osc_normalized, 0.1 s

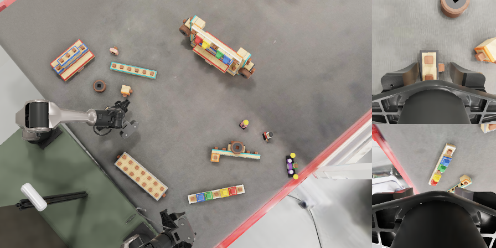R 197 -348 213, 55 -12 -83, 23 97 1, 71. L 257 160 22, 0 33 -94, 100 2 1, 60. Camera 304 -226 1498, 10 10 -99, 74 -68 0

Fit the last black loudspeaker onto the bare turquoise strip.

[0.000, 0.000, 0.000, 0.000, 0.000, 0.000, -0.68, 0.000, 0.000, 0.000, 0.000, 0.000, 0.000, -0.42]
